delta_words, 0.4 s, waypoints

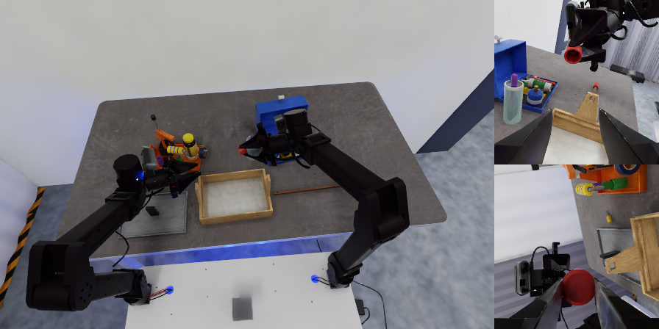R -13 640 476, -94 34 8, 32 93 -19, 27. L -159 656 413, 93 9 35, 37 -23 -90, 40. Camera 881, 0 83 55, 100 1 0

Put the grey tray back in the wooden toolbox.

R right 45 down 41 away 49 tipaway 13 ccw 3 tipright 25 close 27 L left 86 down 57 near 23 tipnear 1 cw 10 tipleft 27 open 1
